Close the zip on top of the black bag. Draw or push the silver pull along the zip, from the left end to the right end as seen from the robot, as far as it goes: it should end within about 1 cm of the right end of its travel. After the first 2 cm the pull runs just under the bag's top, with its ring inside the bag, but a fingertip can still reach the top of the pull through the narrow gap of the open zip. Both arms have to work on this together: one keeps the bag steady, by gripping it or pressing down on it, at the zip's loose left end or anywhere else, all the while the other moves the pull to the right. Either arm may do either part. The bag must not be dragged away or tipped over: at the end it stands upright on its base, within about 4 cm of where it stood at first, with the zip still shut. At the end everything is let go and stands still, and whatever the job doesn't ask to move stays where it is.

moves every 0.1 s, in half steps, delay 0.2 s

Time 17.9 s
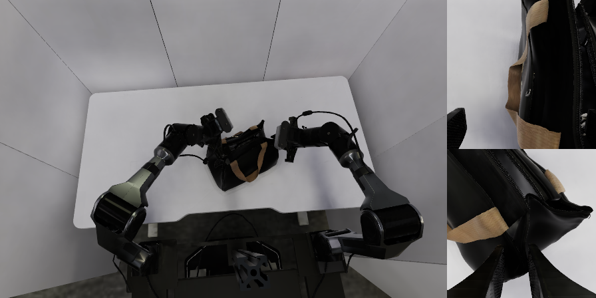C569 R540702335443578526513478597020 L501702341550581532542510410100

L537490513502510494500
L535490512504510494500
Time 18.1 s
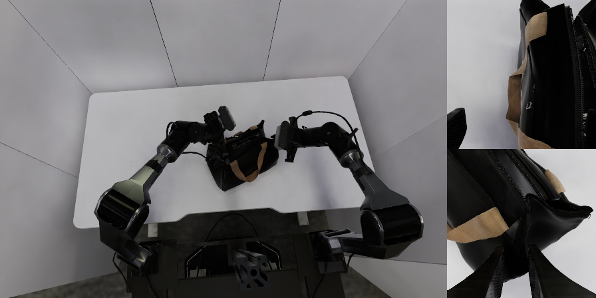C569 R540702335443578526513478597020 L504702342552580531540510409100

L526492508502508496500
L524494506
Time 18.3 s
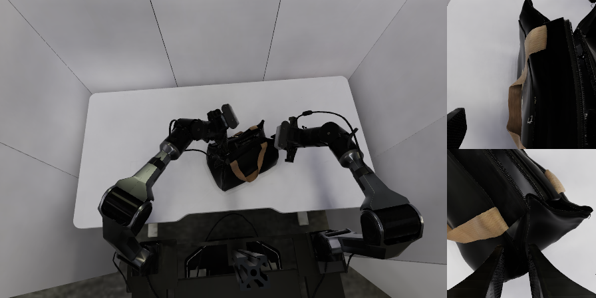C569 R540702335443578526513478597020 L507701344554578531538510408100

L524494506
L522494505
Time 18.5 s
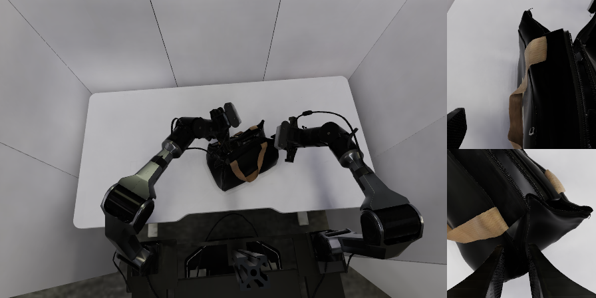C569 R540702335443578526513478597020 L509700345555577531537510407100

L520496503
L518496501
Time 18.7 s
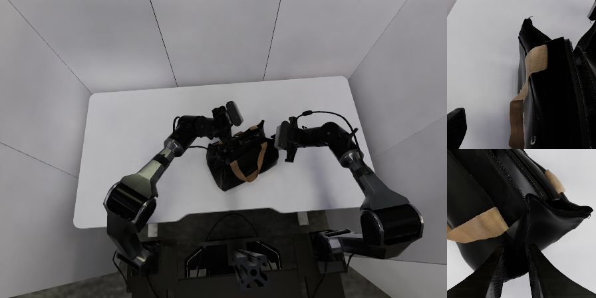C569 R540702335443578526513478597020 L511700346556577531536511407100

L516498501
L514500501
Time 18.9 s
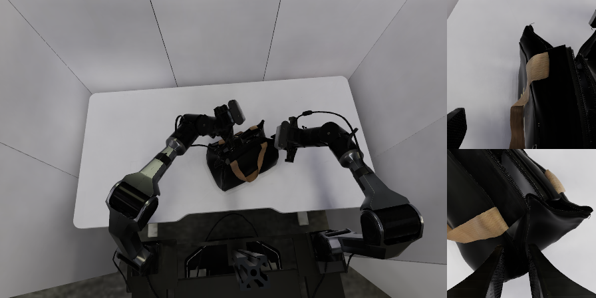C569 R540702335443578526513478597020 L512700347556577531536510407100

L512500501
L510500499
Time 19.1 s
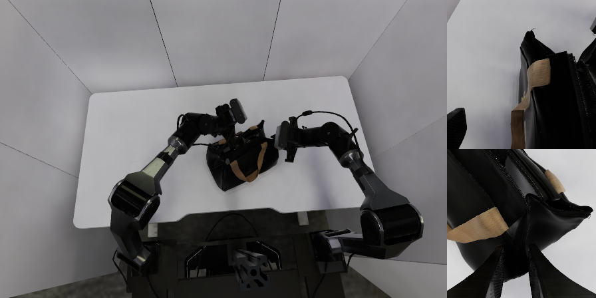C569 R540702335443578526513478597020 L514699347556577531536510407100

L506502496
L502502496
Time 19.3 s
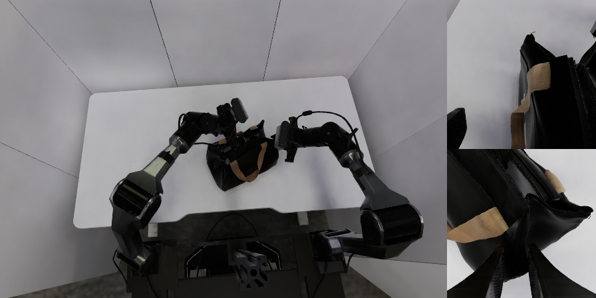C569 R540702335443578526513478597020 L515699348556577530536510407100

L502504496
L502502496
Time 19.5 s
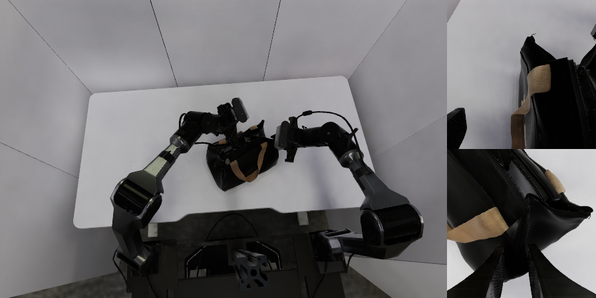C569 R540702335443578526513478597020 L515699348556577530536510407100

L502502496
L502502496
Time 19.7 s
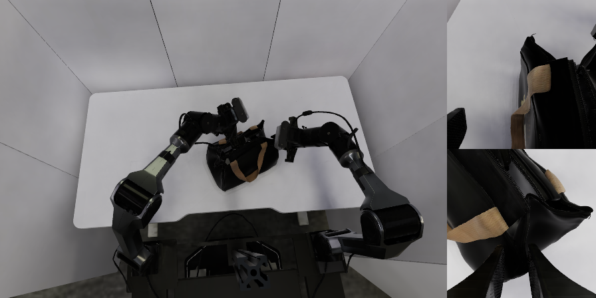C569 R540702335443578526513478597020 L515699348556577530536510407100

L500504496
L500502496
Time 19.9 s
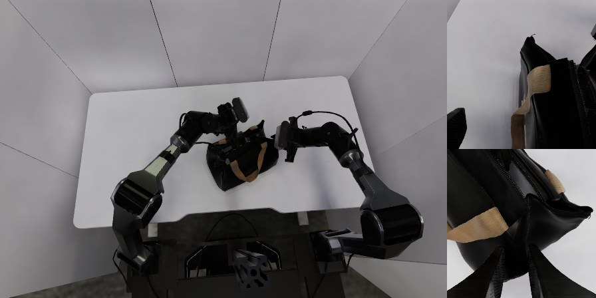C569 R540702335443578526513478597020 L515699348556577530536511407100

L500502496
L500502496
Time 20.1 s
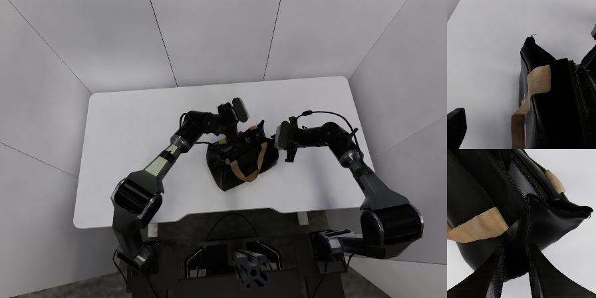C569 R540702335443578526513478597020 L515699348556577530536511407100

L500502496
L500502496
L500502496
hold
L502504498
L504504498500502502500
L508504501
L510504503
L514504507
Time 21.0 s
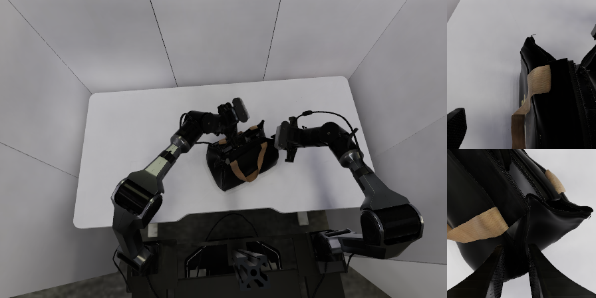C569 R540702335443578526513478597020 L515699348556577530535511407100

L517504509
L521502511
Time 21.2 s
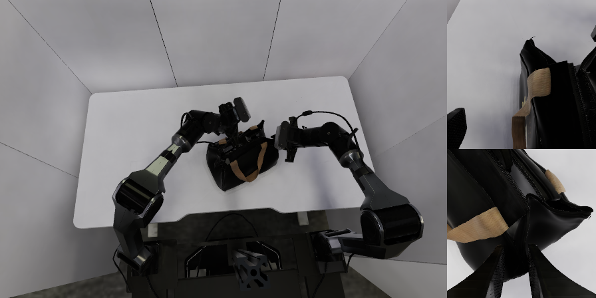C569 R540702335443578526513478597020 L516699348556577530535511407100

L525502514
L525502514
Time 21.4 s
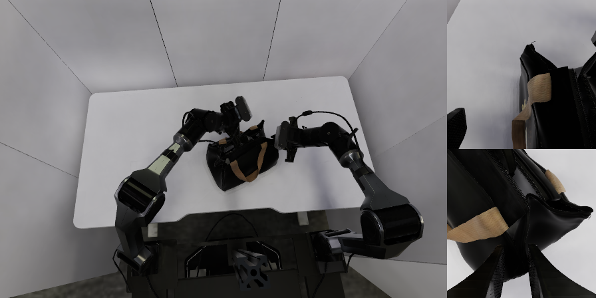C569 R540702335443578526513478597020 L517698349556578530534511407100

L525502514
L523504514
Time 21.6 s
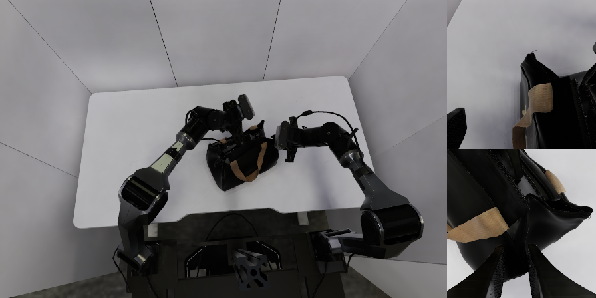C569 R540702335443578526513478597020 L519698350556578530534511407100

L519504511
L515506509
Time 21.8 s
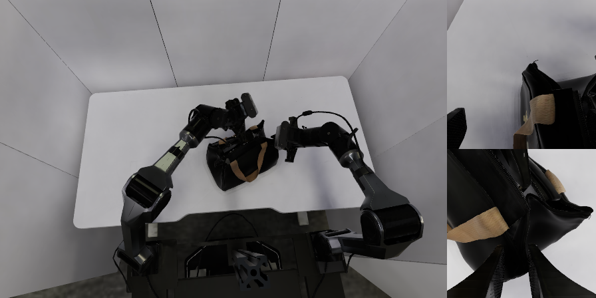C569 R540702335443578526513478597020 L522697351556577530534511407100

L512506507
L508508505
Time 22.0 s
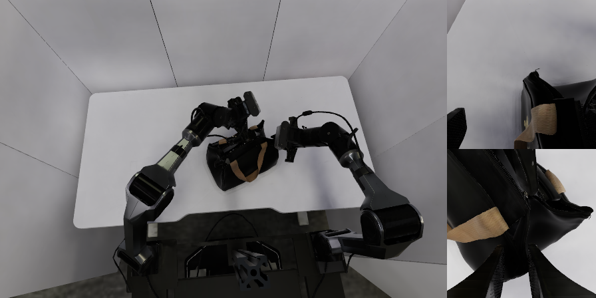C569 R540702335443578526513478597020 L523697352556577530534511407100

L504508504
L500504498
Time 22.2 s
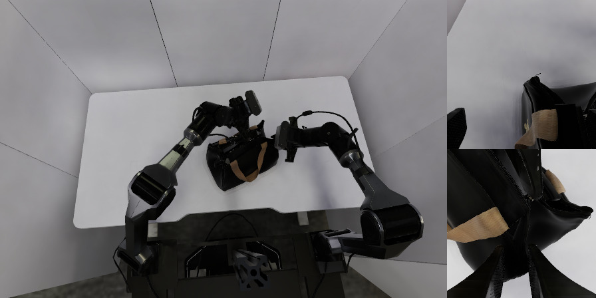C569 R540702335443578526513478597020 L524697353556578530534511407100

L496498496
L489480489500498498500
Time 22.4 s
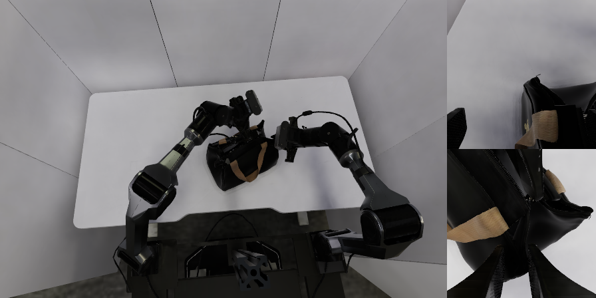C569 R540702335443578526513478597020 L524697353555578530534511407100

L479460485
L465436480502498494500
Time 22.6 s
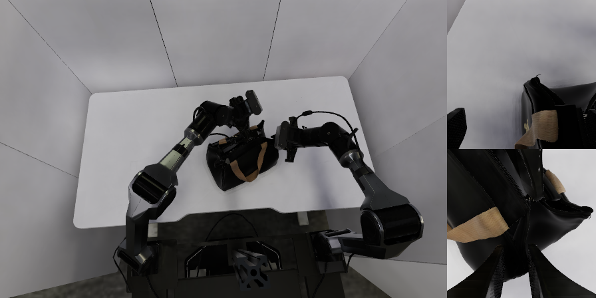C569 R540702335443578526513478597020 L524697352555578529535511407100

L455402483507494488500
L449394489511492487500
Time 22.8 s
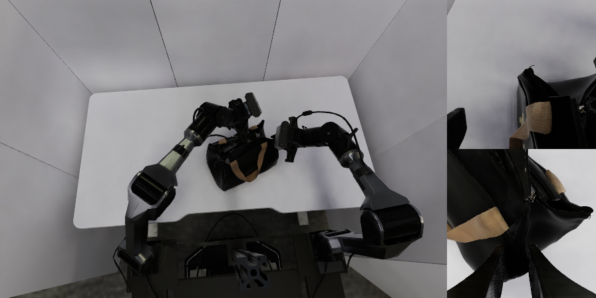C569 R540702335443578526513478597020 L523698350554580527533509406100

L448398492511492485500
L466422498509494485500
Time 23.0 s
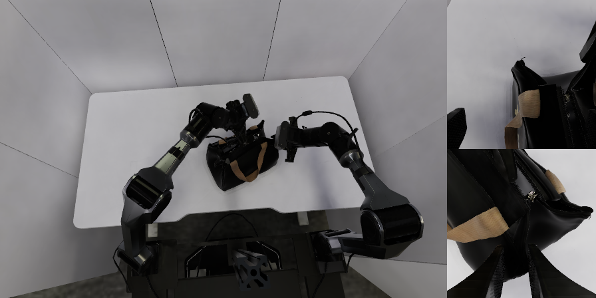C569 R540702335443578526513478597020 L520694347554580526533508406100

L482440503509494487500
L490452505509496489500
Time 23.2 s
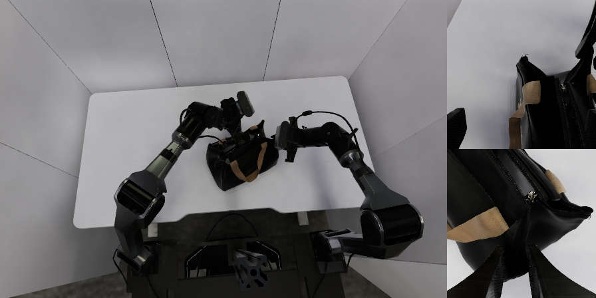C569 R540702335443578526513478597020 L516689346554579528535509407100

L494452506509496489500
L495450508509496489500
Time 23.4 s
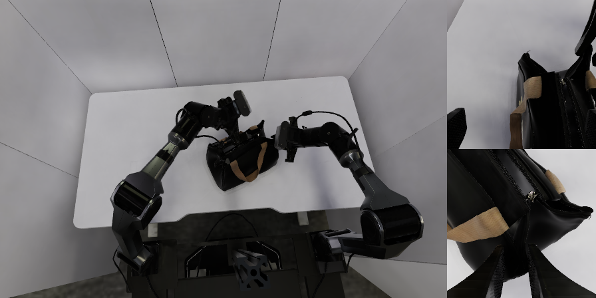C569 R540702335443578526513478597020 L515689346555579528535509407100

L495446510509494489500
L497454510509496489500
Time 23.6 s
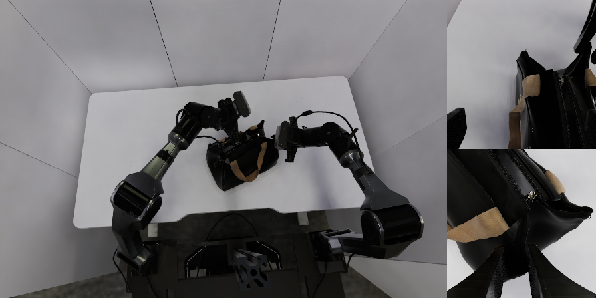C569 R540702335443578526513478597020 L515689346555579528535508407100

L497468510507496492500
L499482508504498496500
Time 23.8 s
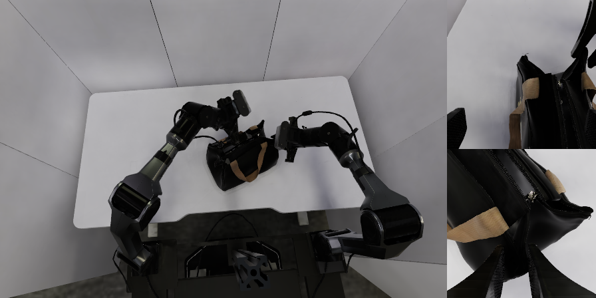C569 R540702335443578526513478597020 L515686346556577529535509407100

L500492506
hold
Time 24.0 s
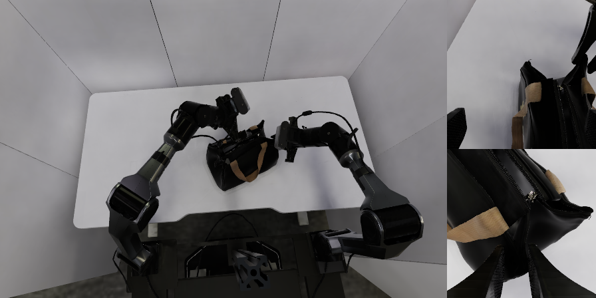C569 R540702335443578526513478597020 L514683346558576531537510407100

hold
hold
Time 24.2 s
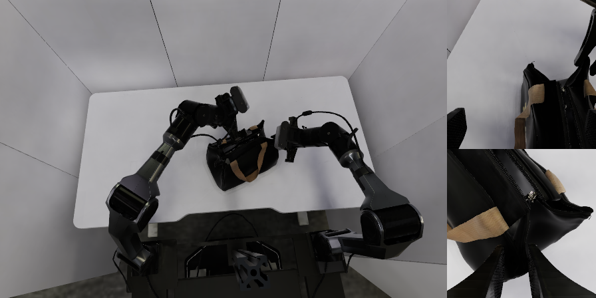C569 R540702335443578526513478597020 L514683347558575532537510408100

hold
R502500498498500500540
R502500498498500500540
R508494495498502502532
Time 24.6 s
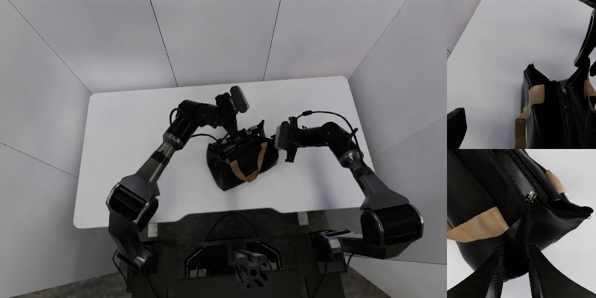C569 R540702335443579525512478597024 L514682347558575532537510408100

R510478495498506506512
R525464484500508506500
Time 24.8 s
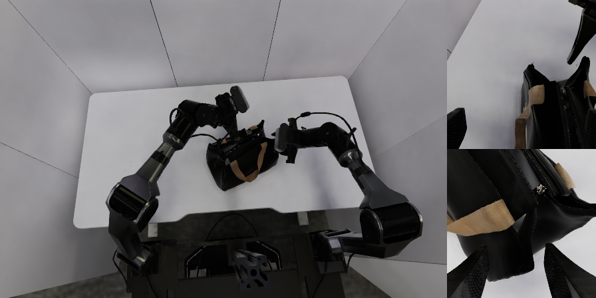C569 R541704334445580523508477597059 L514682347558575532537510408100

R542448477500508506500
R552440469502508506500
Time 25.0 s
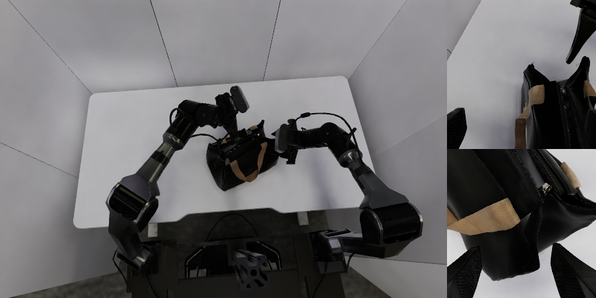C569 R542703333445580522508479597060 L514682347558575532537510408100

R554440468502506504500
R538456478502506504500
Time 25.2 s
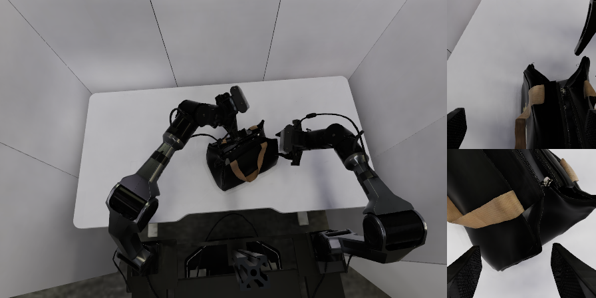C569 R545700331445580523508478597060 L514682347558575532537510408100

R519470489500506504500
R508480499500508504500
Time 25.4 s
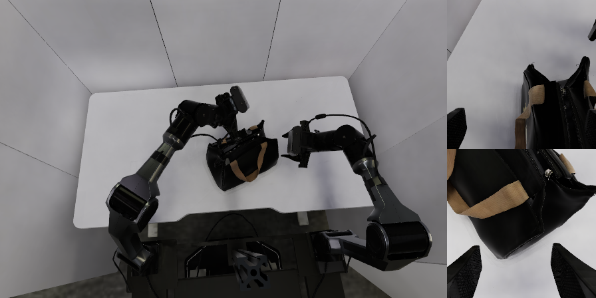C569 R549697328445580523508478597060 L514682347558575532537510408100

R504480502502508506500
R504480504502508506500
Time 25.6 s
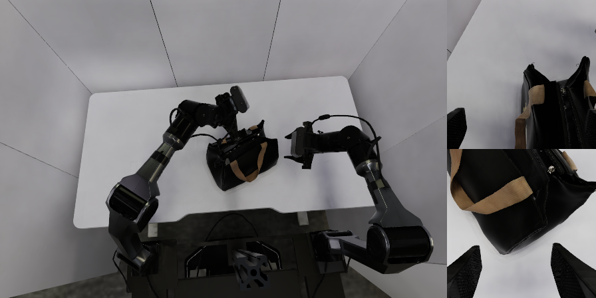C569 R551696327445580522507479597060 L514682347558575532537510408100

R502480504502508506500
R500484504502506504500
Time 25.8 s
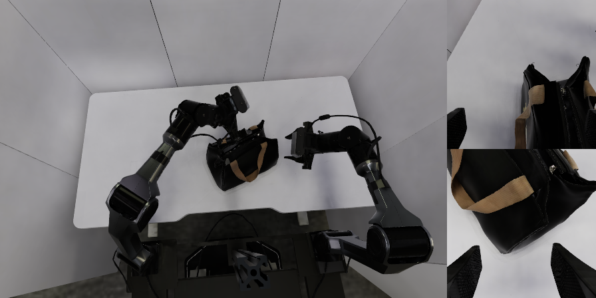C569 R551696327445580522508479597060 L514682347558575532537510408100

R498486504502506504500
R498490504
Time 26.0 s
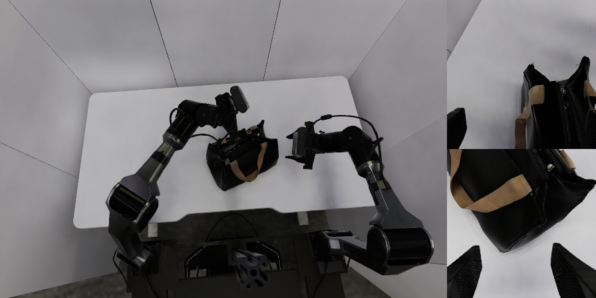C569 R551695327445580523509478597060 L514682347558575532537510408100

R498494504
R500496504
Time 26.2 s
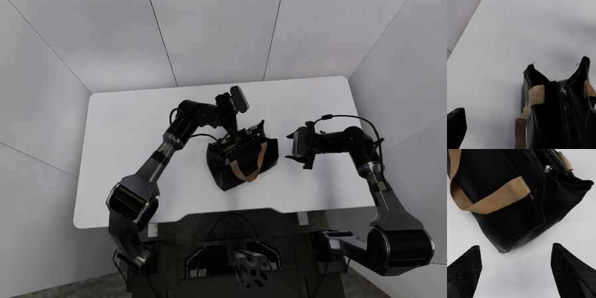C569 R551694327444580524510478597060 L514682347558575532537510408100

R500498504
hold
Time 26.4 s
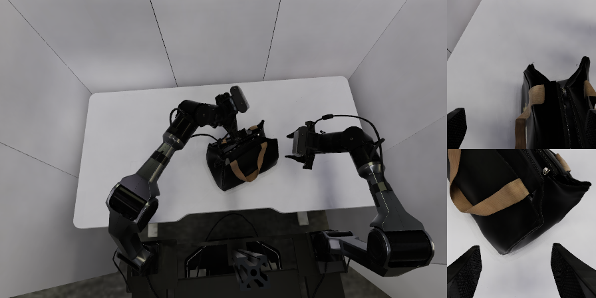C569 R551694327444579524511478597060 L514682347558575532537510408100

hold
hold
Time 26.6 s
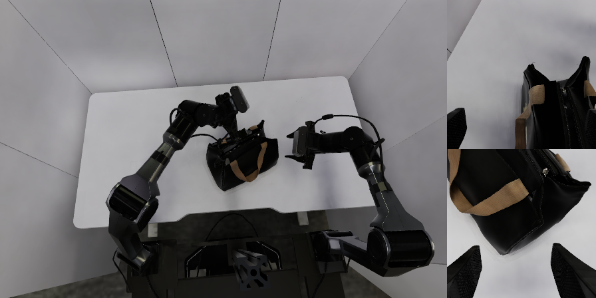C569 R551694327444579524511479597060 L514682347558575532537510408100

hold
hold
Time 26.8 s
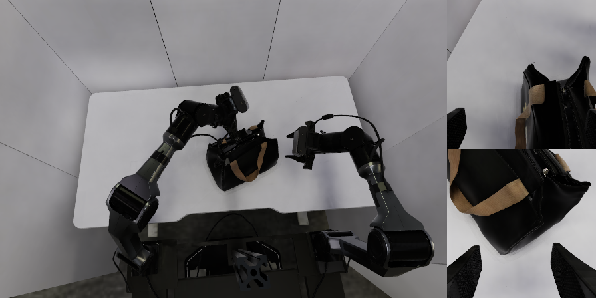C569 R551694327444579524511478597060 L514682347558575532537510408100

hold
hold
